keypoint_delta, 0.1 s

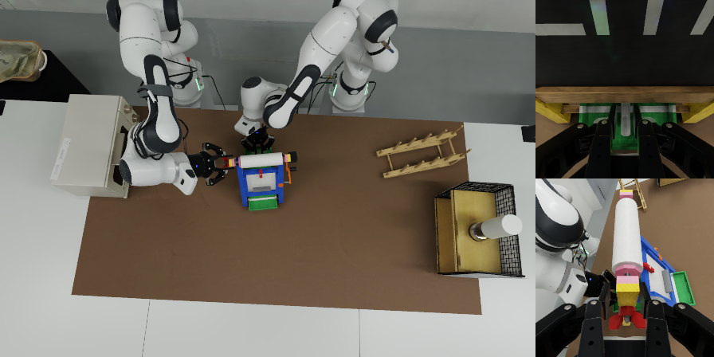R -130 1126 373, 75 60 29, 8 35 -93, 37. L -40 1396 494, 5 88 -47, -100 1 -9, 22. Camera 1449, 0 96 27, 100 0 0

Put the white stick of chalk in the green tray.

R498500499501503494499499502 L500500500505500501496500500
